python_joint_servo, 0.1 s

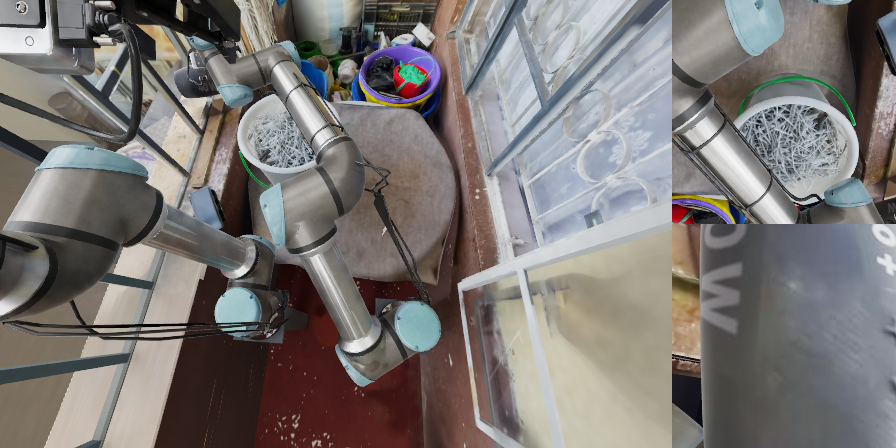R joints 123 -40 38 -122 -100 107, 750 358 297, 57 16 -81, 79 18 59, 85. L joints 1 -106 32 -15 -62 -90, 258 142 714, 47 2 -88, -1 100 2, 88. Camera -21 -46 907, 38 5 -93, 7 -100 -3
right.servo_j([2.144, -0.698, 0.662, -2.136, -1.743, 1.860])
right.gripper.move(0.085)
left.servo_j([0.010, -1.849, 0.564, -0.270, -1.084, -1.566])
left.gripper.move(0.088)

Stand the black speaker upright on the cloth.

right.servo_j([2.055, -0.843, 0.762, -2.262, -1.699, 1.482])
right.gripper.move(0.045)
